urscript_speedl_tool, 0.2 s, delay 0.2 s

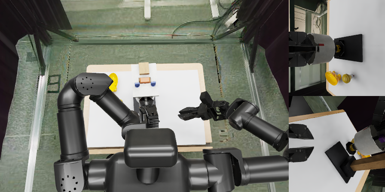R 214 1180 311, -74 67 5, 37 34 86, 20. L 14 1062 359, -6 70 72, -100 -1 -7, 12. Camera 1334, 1 94 34, 100 -1 0

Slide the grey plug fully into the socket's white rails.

speedl(in_tool([0.000, 0.000, 0.000, 0.00, 0.00, 0.00]), a=5) # right
rq_move(208) # right
speedl(in_tool([0.000, 0.000, 0.000, 0.00, 0.00, 0.00]), a=5) # left
rq_move(255) # left
